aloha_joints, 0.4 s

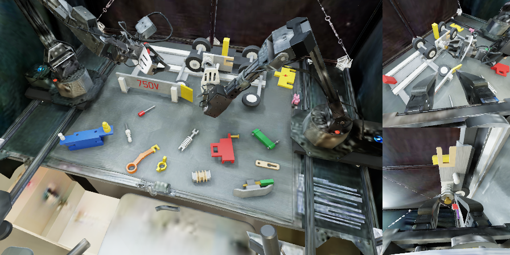R joints 7 36 23 83 -87 61, 160 -30 107, 97 26 1, 1 2 -100, 33. L joints -17 -11 41 68 51 -104, 49 96 181, 57 -59 -57, -72 -70 0, 46. Camera -563 -161 708, 57 15 -81, 25 -97 -1
[-0.289, -0.195, 0.723, 1.184, 0.886, -1.808, 0.78, 0.122, 0.620, 0.398, 1.451, -1.524, 1.059, 0.55]

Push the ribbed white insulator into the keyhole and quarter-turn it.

[-0.289, -0.195, 0.723, 1.185, 0.886, -1.808, 0.76, 0.096, 0.618, 0.404, 1.436, -1.514, 1.066, 0.33]
